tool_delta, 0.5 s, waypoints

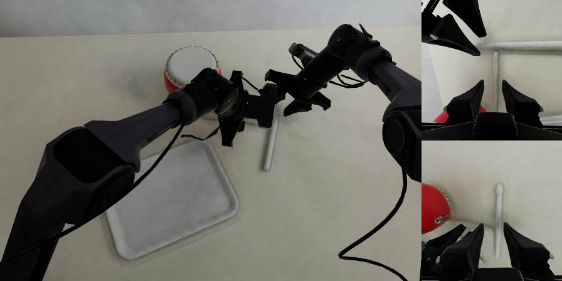R 165 665 447, -42 91 0, 89 41 -21, 39. L 69 667 422, 30 89 35, -15 40 -90, 39. Camera 706, 0 88 47, 100 0 0

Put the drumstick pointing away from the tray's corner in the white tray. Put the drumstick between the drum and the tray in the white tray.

R501506513500501500499 L495503513501500498499
